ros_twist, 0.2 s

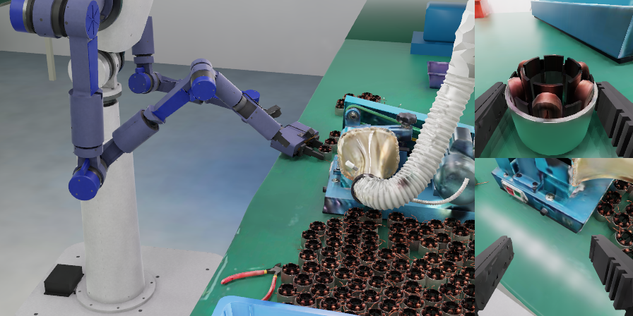R 497 -165 204, 61 37 -70, 52 -85 0, 50. L 595 200 18, 89 -42 -21, -42 -91 0, 52. Base. Camera 667 -1734 842, -16 90 -40, 98 17 0

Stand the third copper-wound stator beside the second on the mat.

right_twist: {linear: {x: 0.000, y: 0.000, z: 0.000}, angular: {x: 0.00, y: 0.00, z: 0.00}}
right_gripper: {position: 0.050}
left_twist: {linear: {x: 0.000, y: 0.001, z: 0.001}, angular: {x: 0.00, y: 0.00, z: 0.00}}
left_gripper: {position: 0.051}
cmd_vel: {linear: {x: 0.000, y: 0.000}, angular: {z: 0.00}}
